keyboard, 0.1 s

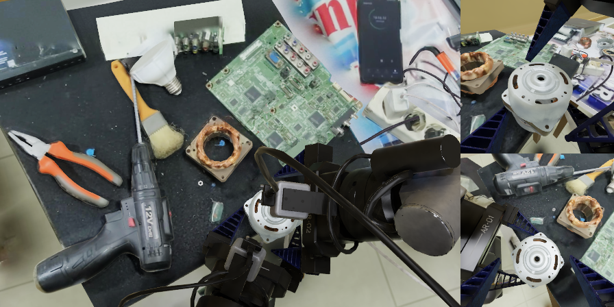R 67 957 130, -64 77 4, 5 0 100, 103. L 60 1005 128, 39 32 86, 92 -6 -39, 78. Camera 1022, 0 98 22, 100 0 0

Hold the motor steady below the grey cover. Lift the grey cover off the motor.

R> a1 f2 L> a1 w1 x40
